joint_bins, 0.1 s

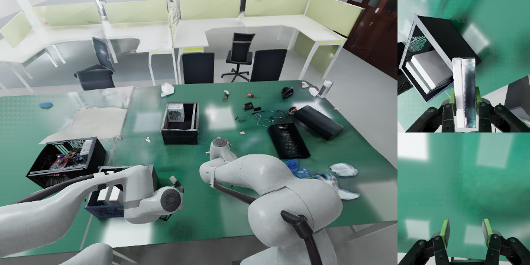R joints 6 2 10 -140 -1 141 8, 465 -180 135, 0 0 -100, 15 -99 0, 60. L joints -87 -43 35 -156 53 99 -35, 307 147 265, 37 36 -86, -61 -61 -51, 32. Camera -45 -58 1095, 69 -3 -73, -7 -100 -2

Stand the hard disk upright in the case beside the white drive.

128 128 128 128 128 128 128 173 131 127 133 133 125 126 129 0
